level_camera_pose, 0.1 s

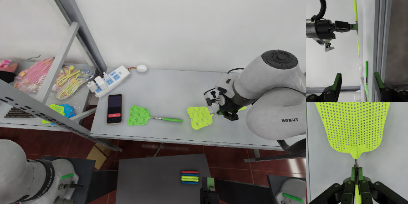R 289 600 233, 1 100 0, -18 0 98, 9. L 185 601 -34, 10 1 99, 1 100 -1, 64. Camera 659, -3 90 43, 100 3 0
R572650308501600500482500598009 L546650242510501599501600499064

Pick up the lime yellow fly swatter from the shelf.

R572650308500600500484500599000 L547650242511501599501600499063
